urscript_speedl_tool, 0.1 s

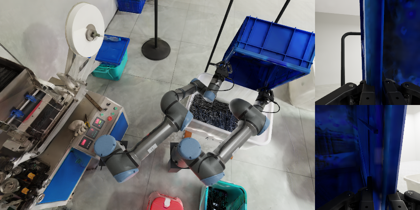R 900 1065 727, 54 -17 82, 84 6 -54, 13. L 512 866 811, 47 -33 82, 87 2 -49, 7. Camera 1778, 2 89 46, 100 -2 0

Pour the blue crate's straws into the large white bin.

speedl(in_tool([-0.009, 0.003, -0.006, 0.00, 0.04, 0.01]), a=5) # right
rq_move(254) # right
speedl(in_tool([-0.015, 0.000, -0.018, 0.00, 0.00, 0.00]), a=5) # left
rq_move(255) # left
